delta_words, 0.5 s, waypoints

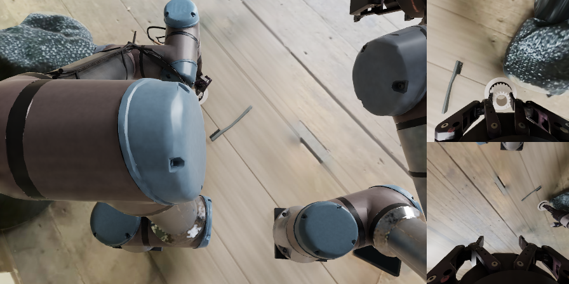R 303 426 404, 3 88 47, -100 2 3, 87. L -84 797 475, -1 100 -1, -84 0 55, 43. Camera 859, -2 94 34, 100 2 0

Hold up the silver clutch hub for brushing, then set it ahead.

L up 25 away 1 tipaway 0 close 40
